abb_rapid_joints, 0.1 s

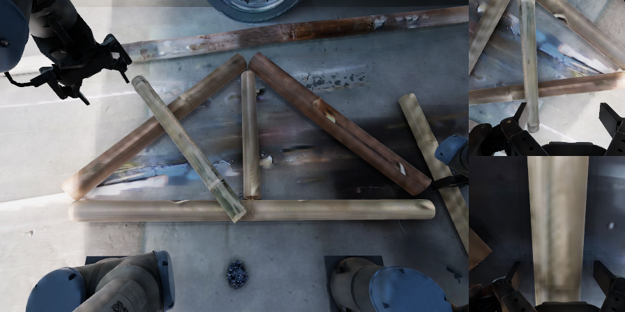R joints -128 -122 -123 -26 90 -45, 305 -739 17, 0 0 -100, 11 -99 0, 87. L joints -79 -76 -106 -88 90 152, 409 275 413, 1 0 -100, -61 79 -1, 87. Camera 77 2 848, 38 0 -92, 0 -100 0
T_ROB_R: MoveAbsJ [-128.0,-121.7,-122.7,-25.9,90.1,-45.4], vmax, fine, tool0;
T_ROB_R: g_MoveTo 87.1;
T_ROB_L: MoveAbsJ [-79.5,-75.9,-105.6,-88.1,90.0,152.4], vmax, fine, tool0;
T_ROB_L: g_MoveTo 87.2;

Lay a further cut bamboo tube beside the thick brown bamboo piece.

T_ROB_R: g_MoveTo 87.6;
T_ROB_L: MoveAbsJ [-75.1,-74.1,-106.8,-88.8,89.9,156.8], vmax, fine, tool0;
T_ROB_L: g_MoveTo 87.6;
